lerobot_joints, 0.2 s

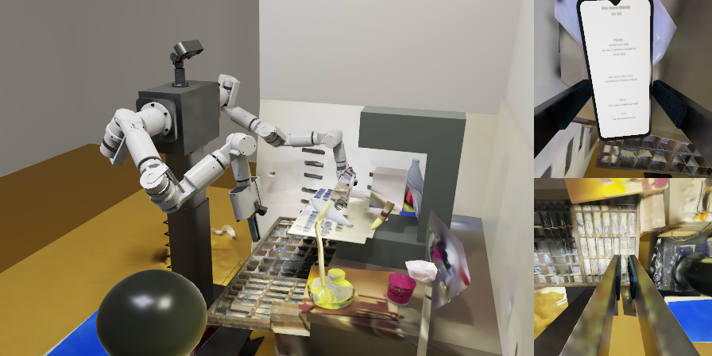R joints -33 55 49 -104 57 114 46, 444 -348 42, 21 -1 -98, -1 -100 0, 8. L joints 18 110 -120 -31 38 86 -13, 621 355 -91, 22 3 -97, 17 -99 1, 76. Camera 939 -1617 742, -32 88 -34, 94 34 0
{"right_j1.pos": -32.6, "right_j2.pos": 55.3, "right_j3.pos": 49.0, "right_j4.pos": -103.6, "right_j5.pos": 56.9, "right_j6.pos": 113.9, "right_j7.pos": 46.3, "right_grip.pos": 8, "left_j1.pos": 17.7, "left_j2.pos": 110.0, "left_j3.pos": -120.3, "left_j4.pos": -30.7, "left_j5.pos": 37.7, "left_j6.pos": 85.7, "left_j7.pos": -12.9, "left_grip.pos": 80}

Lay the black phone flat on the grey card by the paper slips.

{"right_j1.pos": -32.5, "right_j2.pos": 55.5, "right_j3.pos": 49.1, "right_j4.pos": -103.6, "right_j5.pos": 57.0, "right_j6.pos": 114.0, "right_j7.pos": 46.4, "right_grip.pos": 6, "left_j1.pos": 17.4, "left_j2.pos": 109.7, "left_j3.pos": -120.4, "left_j4.pos": -29.5, "left_j5.pos": 37.8, "left_j6.pos": 85.4, "left_j7.pos": -13.3, "left_grip.pos": 38}
